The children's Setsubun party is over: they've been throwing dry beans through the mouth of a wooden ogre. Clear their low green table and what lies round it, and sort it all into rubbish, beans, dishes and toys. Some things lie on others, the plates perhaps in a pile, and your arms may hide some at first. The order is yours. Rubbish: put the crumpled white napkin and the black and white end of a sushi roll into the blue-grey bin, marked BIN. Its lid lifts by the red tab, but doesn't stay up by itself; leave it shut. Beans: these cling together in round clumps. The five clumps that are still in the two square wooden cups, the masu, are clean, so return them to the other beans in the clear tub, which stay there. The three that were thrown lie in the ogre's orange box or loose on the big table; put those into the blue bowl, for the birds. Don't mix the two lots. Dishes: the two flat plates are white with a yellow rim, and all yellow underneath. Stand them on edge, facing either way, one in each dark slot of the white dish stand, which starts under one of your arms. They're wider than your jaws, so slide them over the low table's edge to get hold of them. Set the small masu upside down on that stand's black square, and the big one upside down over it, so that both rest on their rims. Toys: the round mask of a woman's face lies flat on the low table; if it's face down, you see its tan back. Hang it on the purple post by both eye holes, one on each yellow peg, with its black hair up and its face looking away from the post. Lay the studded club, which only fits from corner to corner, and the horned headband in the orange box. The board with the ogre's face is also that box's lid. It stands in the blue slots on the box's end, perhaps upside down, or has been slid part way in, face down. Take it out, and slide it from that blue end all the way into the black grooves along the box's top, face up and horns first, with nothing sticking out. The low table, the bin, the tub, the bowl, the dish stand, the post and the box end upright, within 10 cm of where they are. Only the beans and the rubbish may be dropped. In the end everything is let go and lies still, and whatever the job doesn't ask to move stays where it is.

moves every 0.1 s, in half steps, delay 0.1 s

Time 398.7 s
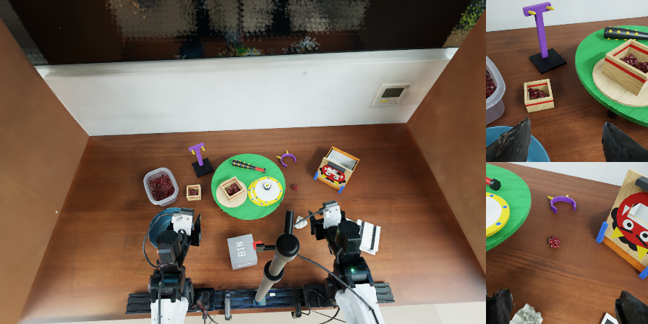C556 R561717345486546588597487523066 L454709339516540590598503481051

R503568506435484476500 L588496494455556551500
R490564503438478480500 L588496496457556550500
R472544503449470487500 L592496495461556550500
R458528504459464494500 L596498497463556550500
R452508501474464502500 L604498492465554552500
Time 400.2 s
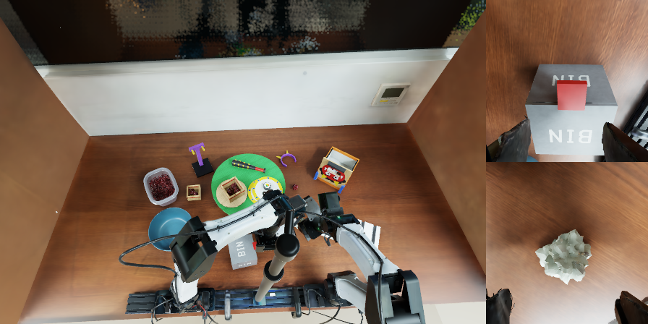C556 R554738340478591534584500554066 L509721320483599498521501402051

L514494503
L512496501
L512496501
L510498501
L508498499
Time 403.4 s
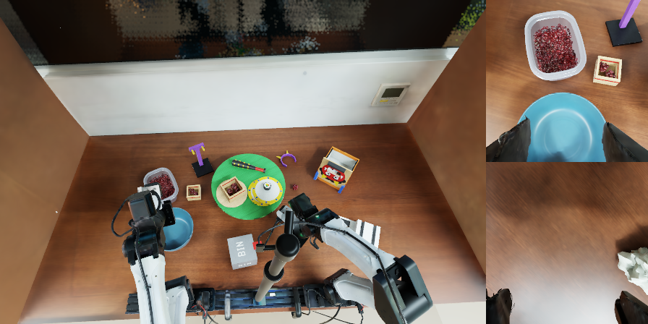C556 R539737329482597517567500574066 L428693339481570569596499527051

L494510497
L496506496
L498498498
hold
hold
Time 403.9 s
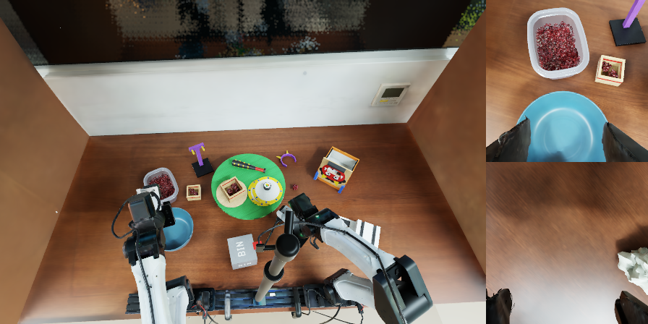C556 R539737329482597517567500574066 L427695339480570568596498529051

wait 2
R522500522500514500500
R547500546500528500500
R564498558500536500500
R566492562504536502500
R555492547504526502500
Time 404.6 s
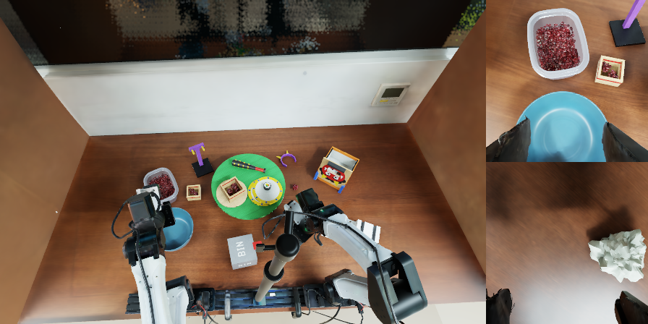C556 R546738334485597517577501563066 L427695339480570568596498530051

R543494532504516502500
R524494520504506502500
R509492515
R501492512
R501492512
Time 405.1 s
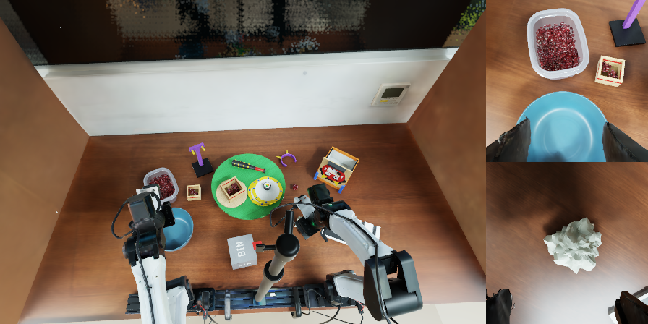C556 R553738338488597519583500555066 L427695339480570568596498530051

R501492512
R499492512
R499494508
R498496504
hold
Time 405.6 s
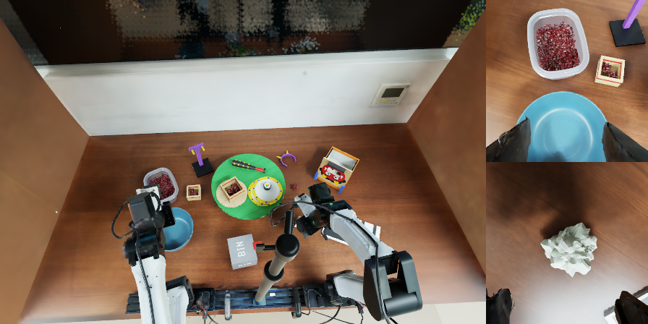C556 R553737339487597520583499555066 L427695339480570568596498530051

hold
hold
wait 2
R500526502496502498500
R498552502490502497500
R498562498488502497500
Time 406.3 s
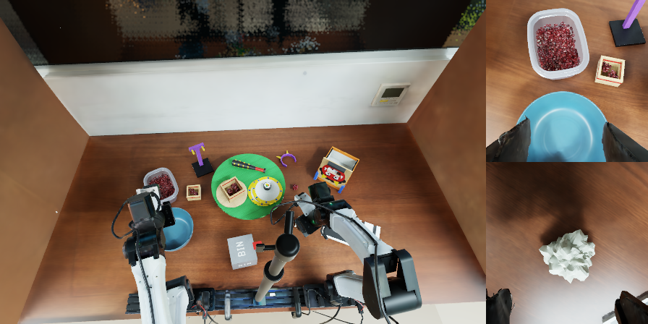C556 R553738341486597521583500556066 L427695339480570568596498530051

R499560492490502497500
R499552488492502499500
R500552482492502497500
R499544488494502499500
R497534494498504500500
